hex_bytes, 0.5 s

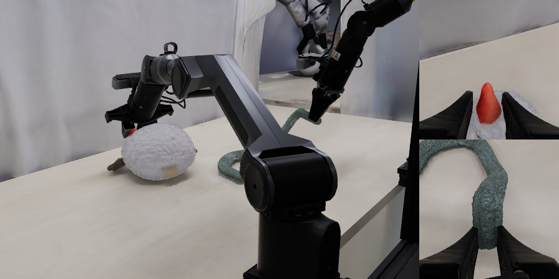R 248 236 1125, -34 92 19, 46 -1 89, 19. L -189 284 1162, -36 73 58, 85 1 52, 31. Camera 370, 0 26 97, 100 0 0

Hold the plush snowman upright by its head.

800800800800800800FFF78B8007E97FB7967F7B94
